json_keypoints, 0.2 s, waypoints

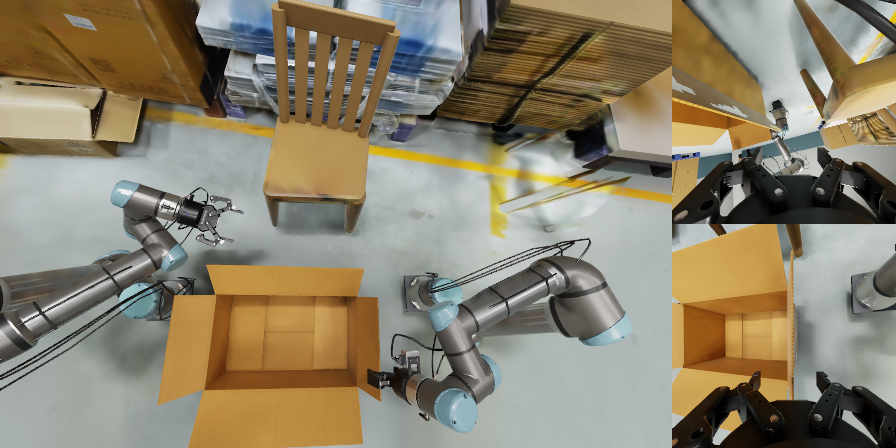R -228 -240 433, 2 26 -97, -4 -96 -26, 87. L 216 201 482, -21 -91 -36, 92 -31 23, 88. Camera 3 -4 1330, 25 -12 -96, -3 -99 11
{"right": {"points": [-230.3, -271.5, 549.4, -226.1, -188.8, 447.3, -230.7, -292.1, 419.6]}, "left": {"points": [241.2, 310.1, 525.5, 265.6, 184.6, 494.6, 166.2, 217.5, 469.7]}}

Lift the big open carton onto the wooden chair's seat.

{"right": {"points": [-230.5, -271.7, 549.4, -226.4, -188.7, 447.5, -230.9, -292.4, 419.6]}, "left": {"points": [189.7, 343.1, 577.7, 199.0, 214.4, 552.3, 106.8, 259.2, 519.6]}}
